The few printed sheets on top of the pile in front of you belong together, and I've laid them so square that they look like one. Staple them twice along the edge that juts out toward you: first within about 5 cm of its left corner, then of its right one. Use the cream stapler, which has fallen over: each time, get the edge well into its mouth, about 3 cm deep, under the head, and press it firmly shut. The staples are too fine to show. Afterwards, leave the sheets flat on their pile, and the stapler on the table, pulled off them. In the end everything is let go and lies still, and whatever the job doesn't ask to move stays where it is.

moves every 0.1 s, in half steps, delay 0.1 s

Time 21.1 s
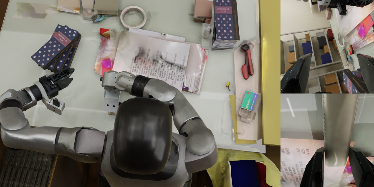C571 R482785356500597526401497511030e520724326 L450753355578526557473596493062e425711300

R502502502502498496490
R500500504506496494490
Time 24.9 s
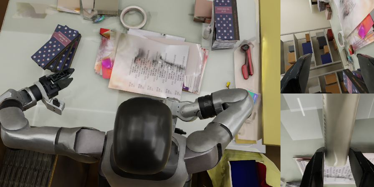C571 R528783337504595530402498519030e567720322 L450753355578526557473596493062e425711300

R509510520
R509506528
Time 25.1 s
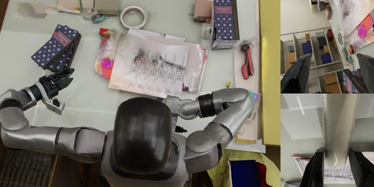C571 R528784339504595531402498518030e567720322 L450753355578526557473596493062e425711300

R510502534
R512500535
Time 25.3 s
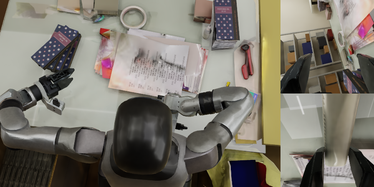C571 R529784342504595531402499518030e567719323 L450753355578526557473596493062e425711300

R511500531498502498490
R511500530500502498490
